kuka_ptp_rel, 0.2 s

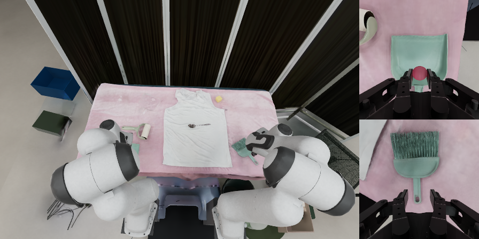R joints 5 -6 -35 -161 -6 156 -103, 332 -431 90, 1 1 -100, 55 -84 0, 42. L joints 24 -10 3 -169 1 159 67, 299 394 83, 0 0 -100, -100 -5 0, 26. Camera -89 50 1164, 50 1 -86, 6 -100 2

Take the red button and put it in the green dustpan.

R: PTP_REL {A1 0.06, A2 -0.03, A3 0.00, A4 0.07, A5 0.17, A6 -0.12, A7 -0.06}
R: GRIP(42.2)
L: GRIP(0.2)
